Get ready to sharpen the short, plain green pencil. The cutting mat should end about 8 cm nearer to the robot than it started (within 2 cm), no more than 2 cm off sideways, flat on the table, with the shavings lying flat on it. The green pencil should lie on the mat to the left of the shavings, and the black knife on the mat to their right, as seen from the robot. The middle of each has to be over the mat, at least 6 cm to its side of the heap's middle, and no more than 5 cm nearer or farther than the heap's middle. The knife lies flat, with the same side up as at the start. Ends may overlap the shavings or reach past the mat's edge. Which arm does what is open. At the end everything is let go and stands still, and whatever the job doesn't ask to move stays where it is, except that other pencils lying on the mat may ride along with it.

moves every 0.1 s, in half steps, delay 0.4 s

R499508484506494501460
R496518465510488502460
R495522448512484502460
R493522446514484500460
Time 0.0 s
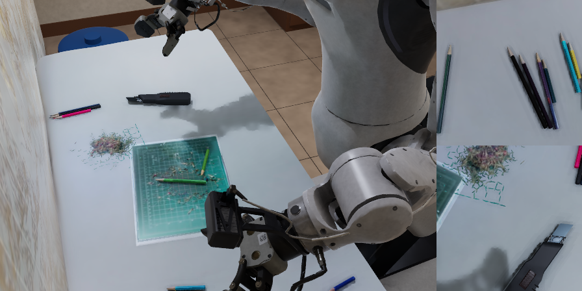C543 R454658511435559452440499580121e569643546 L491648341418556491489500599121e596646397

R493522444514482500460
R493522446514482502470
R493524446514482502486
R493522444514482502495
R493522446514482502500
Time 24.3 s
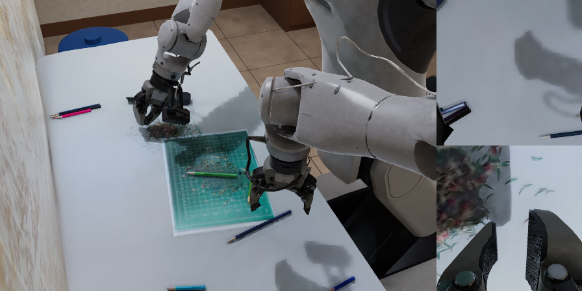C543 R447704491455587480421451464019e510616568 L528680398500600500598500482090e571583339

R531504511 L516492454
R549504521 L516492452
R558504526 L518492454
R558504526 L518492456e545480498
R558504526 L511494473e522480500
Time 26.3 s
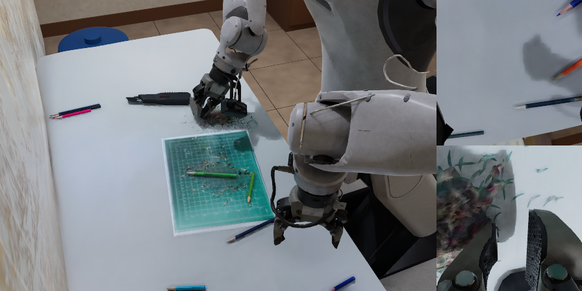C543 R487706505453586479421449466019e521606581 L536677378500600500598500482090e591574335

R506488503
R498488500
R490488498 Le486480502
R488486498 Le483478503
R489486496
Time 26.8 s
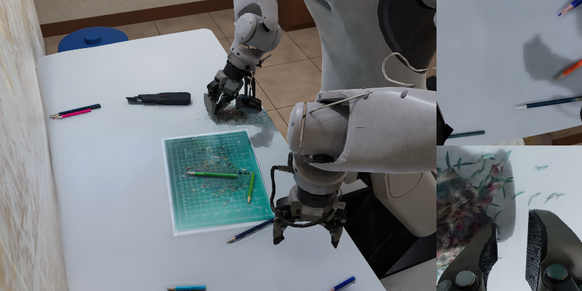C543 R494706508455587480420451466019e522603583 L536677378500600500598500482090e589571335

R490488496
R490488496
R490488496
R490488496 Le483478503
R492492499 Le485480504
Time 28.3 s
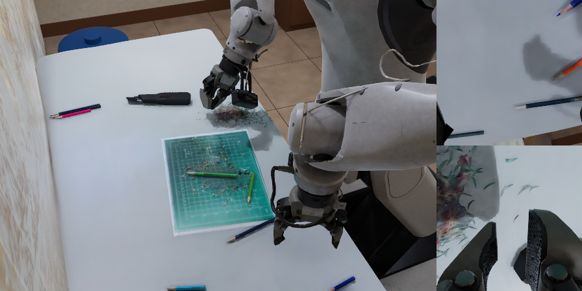C543 R491701507455587480420450466019e521600583 L536677378500600500598500482090e586567336

R498522487
R497526493
R504520501
R511510504
R532504512
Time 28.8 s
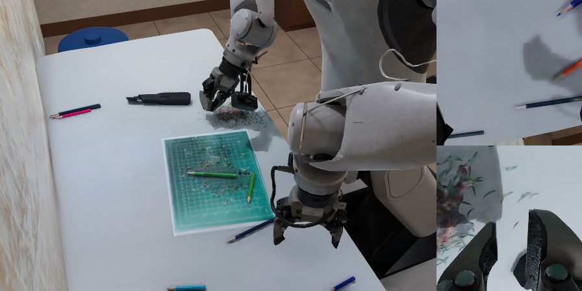C543 R490703506454587480420450466019e521603582 L536677378500600500598500482090e586567336

R552504519
R563506525
R562504527
R562504527
R562504527
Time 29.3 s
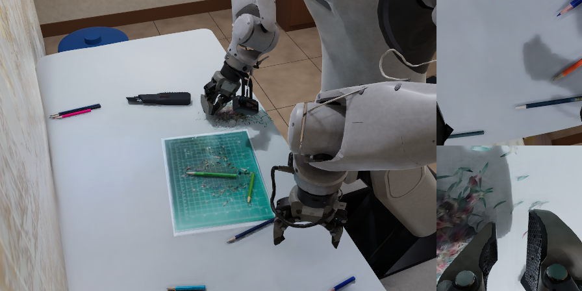C543 R493705506453586479421449466019e522604582 L536677378500600500598500482090e586567336

R563504525
R563504525
R540498517
R517490507
R508480503
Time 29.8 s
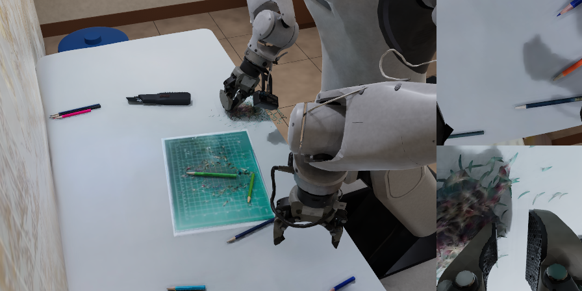C543 R507705512453586479421449466019e524601584 L536677378500600500598500482090e586567336

R511476504
R528480513499502504531
R545486520497504508531
R561496521497504508520
R564502519496504510500
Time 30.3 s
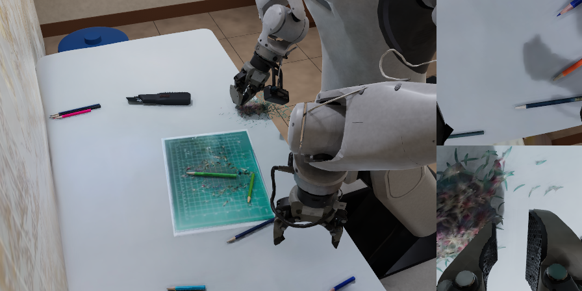C543 R512702514454586479421450466019e525599585 L536677378500600500598500482090e586567336

R566504517496504510500
R566504519497504508500
R545504512
R539504511498502502500e528512503
R535500510497502508500e532514503
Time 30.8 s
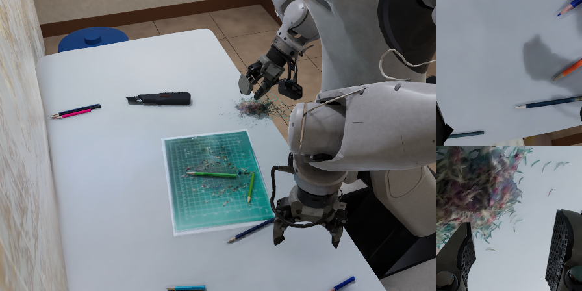C543 R520699518444580478426440471049e528600585 L536677378500600500598500482090e586567336

R542504515499504506500
R527504507
R524502504498502500500
R521500506497500504500
R525502508
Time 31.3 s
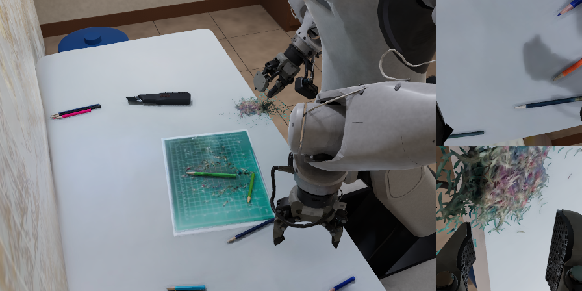C543 R530699521438575477430434474049e534604586 L536677378500600500598500482090e586567336

R523502506500502500500
R520500503500502502500e524502502
R518500503e526500502
R517502507500502502500
R515502505
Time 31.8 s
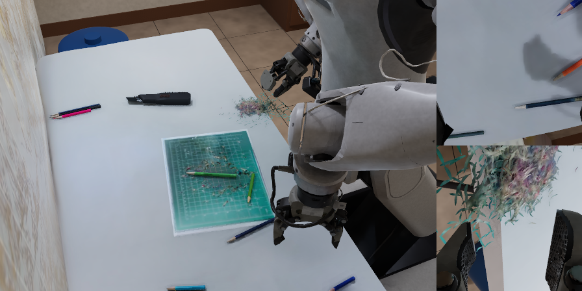C543 R534699522435573477431431476049e538606585 L536677378500600500598500482090e586567336

R510502502
R504500501
hold
hold
hold
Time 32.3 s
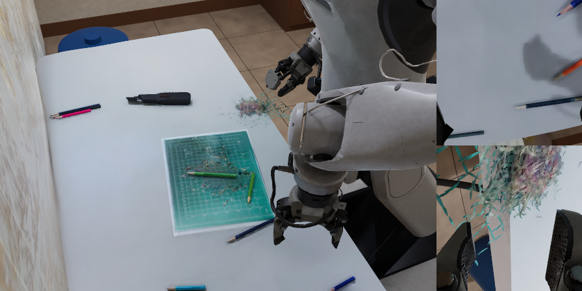C543 R537699522434571477433430477049e541607586 L536677378500600500598500482090e586567336

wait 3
R487512496
R469524489
R458530485
R458532485
R462534487
R462536487
R475520492500500502460
R487504496500500502460e510500502
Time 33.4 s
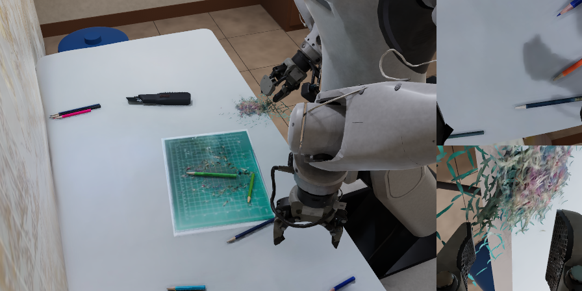C543 R532704521434572477432431477049e541609585 L536677378500600500598500482090e586567336

R498496498500498500463e510494504
R502492500500500500474
R500484498500500500474
R498478500500500500475
R492470499500500500477
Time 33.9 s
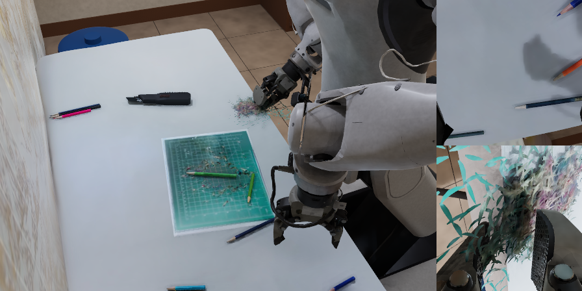C543 R527709519434571477432430477027e541611584 L536677378500600500598500482090e586567336

R490462496500500502480
R490456498500498500484
R494454501502498498488
R496444501502500498492
R496436499500500498495
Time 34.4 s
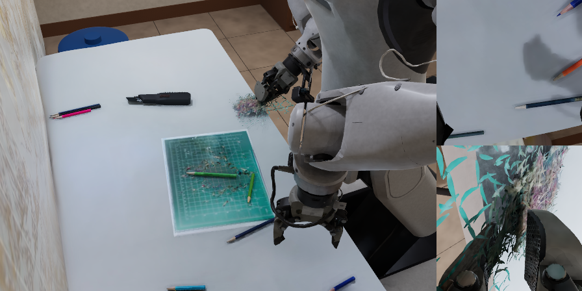C543 R526702518433571477433429478012e539607585 L536677378500600500598500482090e586567336

R498460500
R502488500
hold
hold
hold
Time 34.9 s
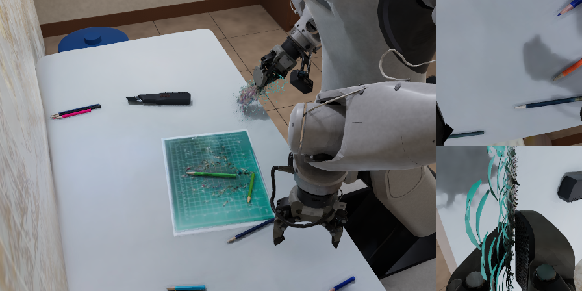C543 R524689518434571477432430478004e534601587 L536677378500600500598500482090e586567336

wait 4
R496490487500494500497
R492480474500488500497
R486472463500484502497
R483472457500482502497
R480478450498482502497
R477484447498484502497
R475490445500484502497
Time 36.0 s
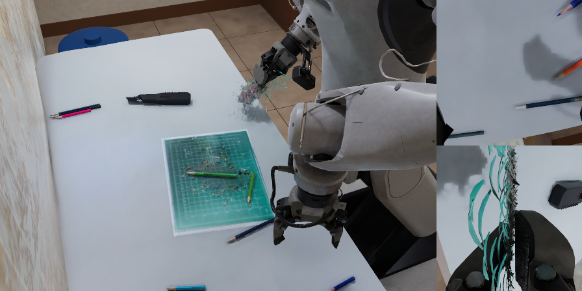C543 R524686514436572473434431472003e533599587 L536677378500600500598500482090e586567336

R475494443498482502497
R475496443498482502497
R475496445497482504497
R475494443497484504497
R475496445498484502497
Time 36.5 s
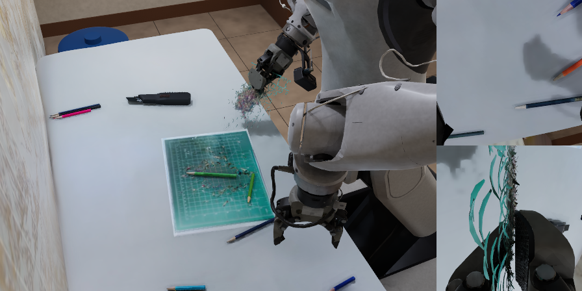C543 R521683501442572462439431461003e531599587 L536677378500600500598500482090e586567336

R475494443496484501497
R473494443497482504497
R475494443498482502497
R475496443498484502497e510532490
R473498445497484504497e511536486
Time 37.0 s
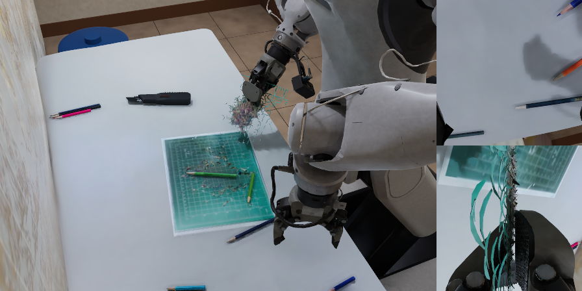C543 R517683487449572453446431452003e531604585 L536677378500600500598500482090e586567336

R477500445498484502497
R478514454500484502497
R477524457497484504497
R482540475500484502497
R488548488500482502497
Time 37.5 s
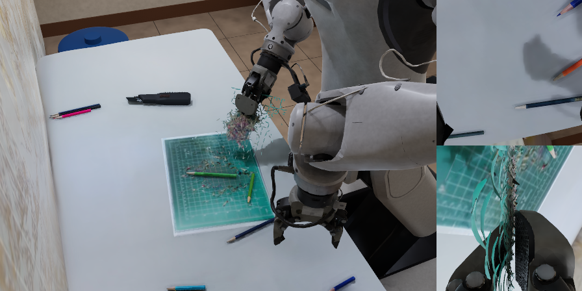C543 R513684474458572445455431443003e532611582 L536677378500600500598500482090e586567336

R492532497500490502514
R492510499502498500511
R498512500500500500518
R501526506498500502511
R510544522500500500509
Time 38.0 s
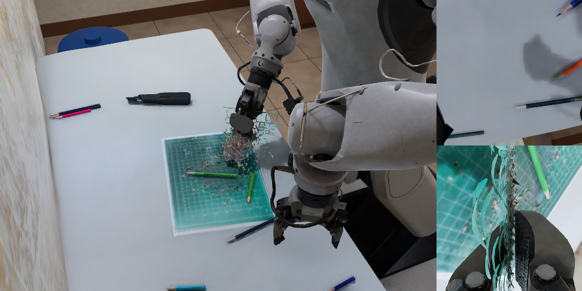C543 R511692468465571439464430438005e531616579 L536677378500600500598500482090e586567336

R517548529
R514534523
R514518525
R514510527
R513510529
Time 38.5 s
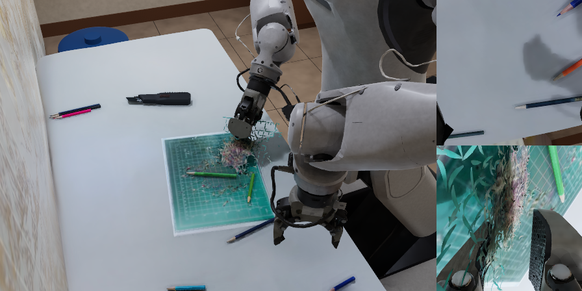C543 R511697470465571438464429439024e532617579 L536677378500600500598500482090e586567336

R510508522
R509504518
R507502515
R506502513
R506500511
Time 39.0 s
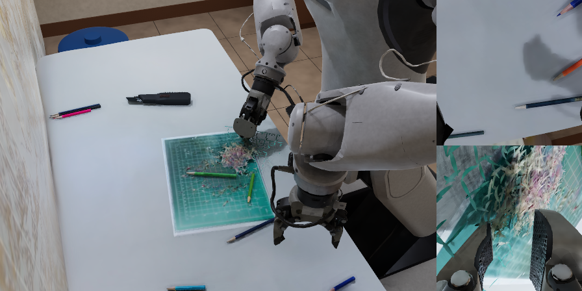C543 R515701475465571439464430439025e532614581 L536677378500600500598500482090e586567336

R506500513
R506500513
R505500509
R501500504
hold
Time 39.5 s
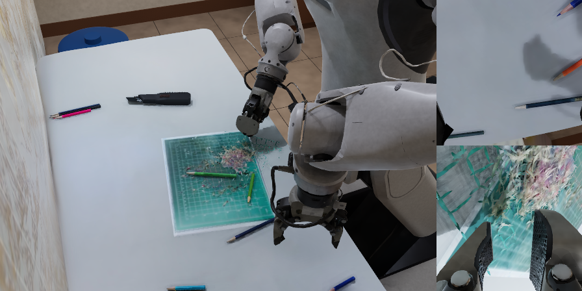C543 R517701478465571439464430439025e532612582 L536677378500600500598500482090e586567336

hold
hold
R495478503500500500539
R491458507500500500539
R474466520508494499526
R460484534517490497508
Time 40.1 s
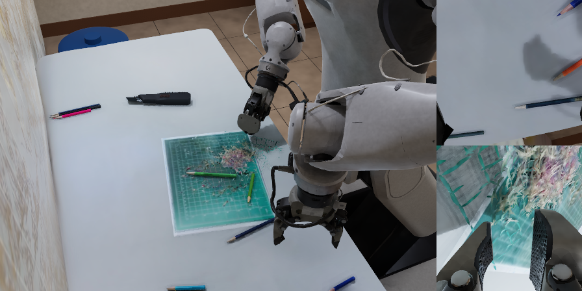C543 R517701480466571439464430438025e531610583 L536677378500600500598500482090e586567336

R445490537516488499500
R441490535516488499500
R441494537518490499500
R439492534516490501500
R441494535516488499500
